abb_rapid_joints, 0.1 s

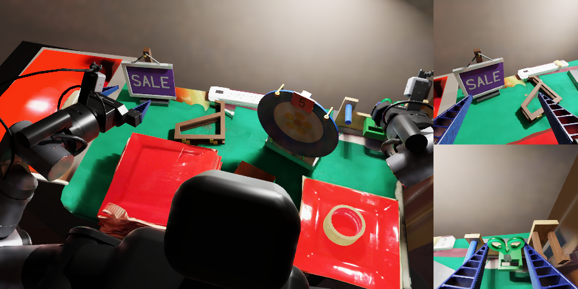R joints -58 -90 33 -110 -54 52 -35, 573 -344 200, 91 -1 -42, -2 -100 -3, 55. L joints 0 60 41 -137 69 62 74, 437 313 215, 92 -27 -28, -28 -96 2, 103. Camera -76 -40 843, 55 13 -83, 24 -97 0
T_ROB_R: MoveAbsJ [-57.7,-90.2,32.8,-110.4,-54.2,52.5,-35.4], vmax, fine, tool0;
T_ROB_R: g_MoveTo 55.1;
T_ROB_L: MoveAbsJ [-0.1,60.0,40.7,-137.4,68.9,61.6,73.5], vmax, fine, tool0;
T_ROB_L: g_MoveTo 103.4;

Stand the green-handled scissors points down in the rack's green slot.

T_ROB_R: MoveAbsJ [-56.8,-90.4,32.8,-111.1,-53.4,51.7,-34.6], vmax, fine, tool0;
T_ROB_R: g_MoveTo 13.7;
